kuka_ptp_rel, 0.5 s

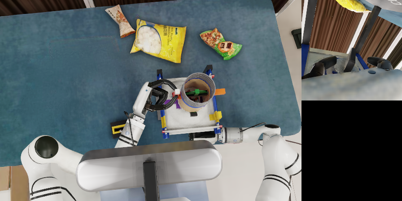R joints 38 -92 -15 -35 -133 95 -98, 360 -173 132, 93 35 8, -30 88 -38, 59, tips -1 90 130, -12 141 148, -18 69 92, -34 75 80, -50 77 69. L joints -81 -91 -19 -117 29 90 -29, 382 -105 381, -3 -94 34, 100 -3 2, 12, tips -3 101 112, 16 115 143, 21 69 88, 37 74 78, 53 78 69. Camera 199 -6 1119, 22 -3 -97, -11 -99 0

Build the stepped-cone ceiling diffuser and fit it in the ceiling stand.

R: PTP_REL {A1 1.57, A2 -0.96, A3 0.37, A4 4.12, A5 0.32, A6 1.45, A7 3.61}
R: GRIP(55.8)
L: GRIP(0.0)
